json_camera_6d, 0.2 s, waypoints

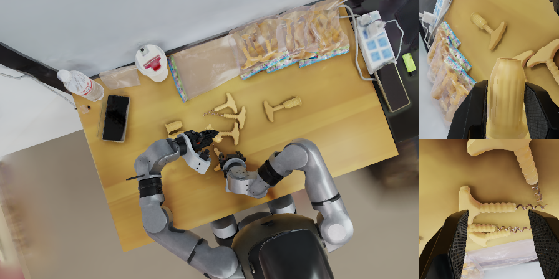R 65 46 913, -10 -38 92, -99 5 -8, 44. L 13 -6 811, 78 -25 57, -33 61 72, 24. Camera 978, 1 -4 -100
{"right": {"position": [0.065, 0.046, 0.913], "rotation": [0.018, 0.923, 0.385, -0.995, 0.055, -0.084], "gripper": 0.044}, "left": {"position": [0.013, -0.006, 0.811], "rotation": [0.527, 0.752, -0.395, -0.331, 0.610, 0.719], "gripper": 0.024}}

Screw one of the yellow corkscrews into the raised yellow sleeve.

{"right": {"position": [0.059, 0.052, 0.916], "rotation": [0.126, 0.913, 0.388, -0.984, 0.165, -0.069], "gripper": 0.043}, "left": {"position": [0.014, -0.008, 0.802], "rotation": [0.515, 0.758, -0.400, -0.292, 0.593, 0.750], "gripper": 0.000}}
